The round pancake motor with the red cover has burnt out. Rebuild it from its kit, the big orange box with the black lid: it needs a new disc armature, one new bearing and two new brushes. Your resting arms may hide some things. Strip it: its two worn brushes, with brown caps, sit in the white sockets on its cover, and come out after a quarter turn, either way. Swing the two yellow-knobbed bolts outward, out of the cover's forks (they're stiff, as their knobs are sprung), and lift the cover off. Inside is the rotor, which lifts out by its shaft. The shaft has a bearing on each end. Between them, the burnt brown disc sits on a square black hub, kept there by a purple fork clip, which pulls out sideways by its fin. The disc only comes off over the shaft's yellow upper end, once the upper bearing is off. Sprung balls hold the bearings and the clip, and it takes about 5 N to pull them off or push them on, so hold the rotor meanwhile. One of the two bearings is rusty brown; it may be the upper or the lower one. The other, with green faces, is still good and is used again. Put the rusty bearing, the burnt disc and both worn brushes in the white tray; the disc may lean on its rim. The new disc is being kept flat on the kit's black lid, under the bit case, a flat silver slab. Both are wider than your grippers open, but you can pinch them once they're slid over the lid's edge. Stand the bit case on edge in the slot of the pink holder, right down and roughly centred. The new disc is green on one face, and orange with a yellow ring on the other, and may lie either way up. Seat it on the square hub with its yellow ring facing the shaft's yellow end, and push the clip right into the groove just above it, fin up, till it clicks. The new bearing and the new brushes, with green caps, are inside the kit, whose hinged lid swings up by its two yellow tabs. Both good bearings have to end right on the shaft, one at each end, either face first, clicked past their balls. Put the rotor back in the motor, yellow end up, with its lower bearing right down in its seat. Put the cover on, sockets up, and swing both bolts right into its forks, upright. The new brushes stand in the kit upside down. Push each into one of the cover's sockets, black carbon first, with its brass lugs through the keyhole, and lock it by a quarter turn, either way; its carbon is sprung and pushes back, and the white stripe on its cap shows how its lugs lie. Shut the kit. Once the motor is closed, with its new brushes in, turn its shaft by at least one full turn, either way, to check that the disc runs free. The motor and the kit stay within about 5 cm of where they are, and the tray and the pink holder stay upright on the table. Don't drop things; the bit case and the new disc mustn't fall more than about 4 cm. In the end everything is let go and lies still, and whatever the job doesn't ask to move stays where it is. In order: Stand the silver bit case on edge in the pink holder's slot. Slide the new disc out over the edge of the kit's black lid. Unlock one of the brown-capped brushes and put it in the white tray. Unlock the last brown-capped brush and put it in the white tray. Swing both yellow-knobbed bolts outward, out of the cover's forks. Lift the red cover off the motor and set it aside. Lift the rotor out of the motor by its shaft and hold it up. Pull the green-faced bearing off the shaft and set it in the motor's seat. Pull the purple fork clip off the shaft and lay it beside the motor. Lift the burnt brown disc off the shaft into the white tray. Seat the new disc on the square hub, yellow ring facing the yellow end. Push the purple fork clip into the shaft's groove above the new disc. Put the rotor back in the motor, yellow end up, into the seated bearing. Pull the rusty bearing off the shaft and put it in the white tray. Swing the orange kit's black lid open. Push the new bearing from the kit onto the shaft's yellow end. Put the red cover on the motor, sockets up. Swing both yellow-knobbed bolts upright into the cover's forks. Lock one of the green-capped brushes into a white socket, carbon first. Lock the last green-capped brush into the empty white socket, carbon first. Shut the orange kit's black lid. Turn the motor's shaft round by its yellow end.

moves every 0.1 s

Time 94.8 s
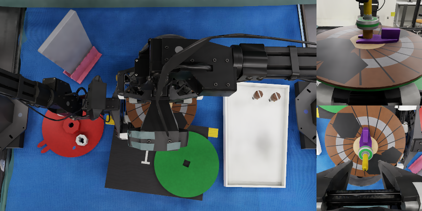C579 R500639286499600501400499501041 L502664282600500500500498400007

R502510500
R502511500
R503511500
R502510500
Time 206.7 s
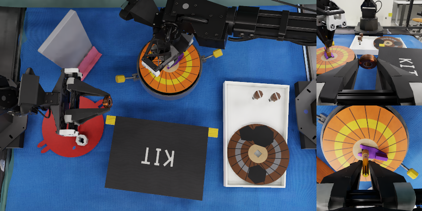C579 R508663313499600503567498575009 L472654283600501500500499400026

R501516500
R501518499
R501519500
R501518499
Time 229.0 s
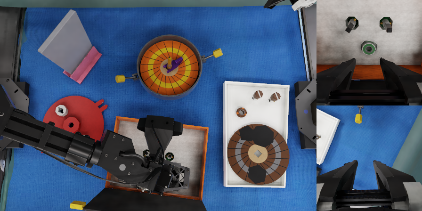C579 R559638338473596489460499592025 L498678244499600500599501489039

L501510499
L500504499
hold
L500498499
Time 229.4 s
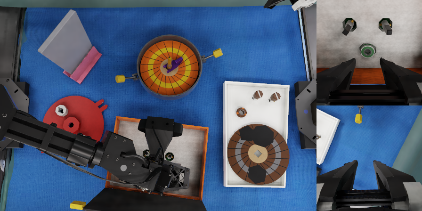C579 R559638338473596489460499592025 L498680244500600500599500488039

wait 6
L500504500
L500511500
L500510499
L499511499
L499512500
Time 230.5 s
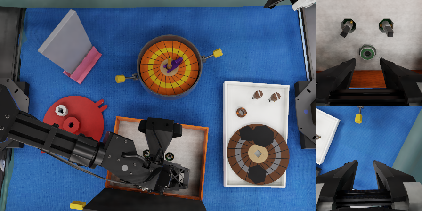C579 R559638338473596489460499592025 L498683244501600499599499488039

L499513500
L500509500
L499508500
L499509500
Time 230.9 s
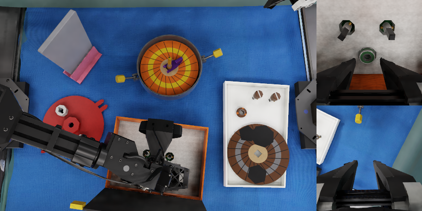C579 R559638338473596489460499592025 L498686244501600499599499488039

L499511500
L499511500
L498508500
L499505500
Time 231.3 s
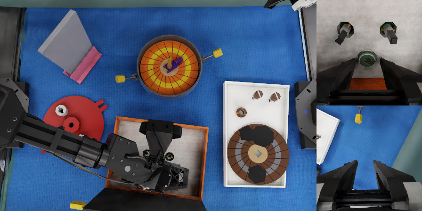C579 R559638338473596489460499592025 L498688244501600499599499488039

L499503500
L499503500
L499503500
hold
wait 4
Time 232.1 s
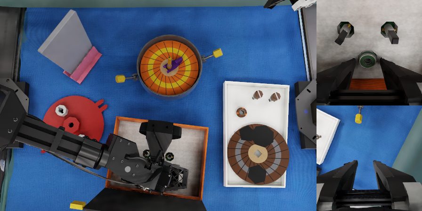C579 R559638338473596489460499592025 L498689243500600499599500488039

L500501501500499501461
L500499501500500500461
L501499501500500500473
L501499500500500500473
L501499501500499500473
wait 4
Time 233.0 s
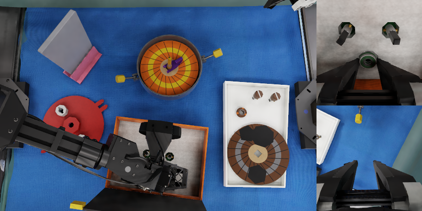C579 R559638338473596489460499592025 L498689244500600499599500488027

hold
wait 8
L503487499499500499490
L504475499499500498490
L503469499
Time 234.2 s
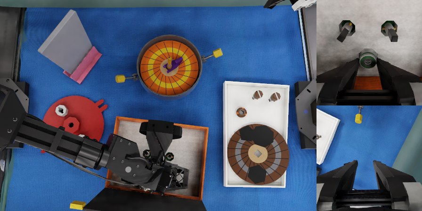C579 R559638338473596489460499592025 L498686243499600499599501489027

L503465500
L503466509499504498490
L505467517499507498490
L507470530500510499490
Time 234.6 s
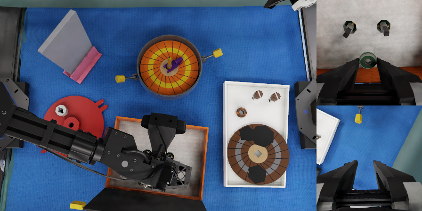C579 R559638338473596489460499592025 L499677247499600499599501483027

L508473537500512499490
L508476537500511499490
L508478537499511498490
L507478538499513498490
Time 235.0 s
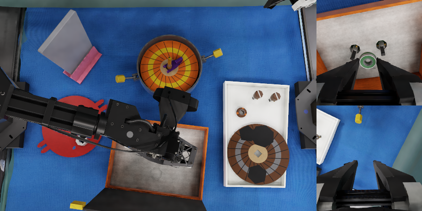C579 R559638338473596489460499592025 L501672260497600500595502469027

L508478539499514498490
L506482528500509498490
L505483528500509498490
L505482531500512498490
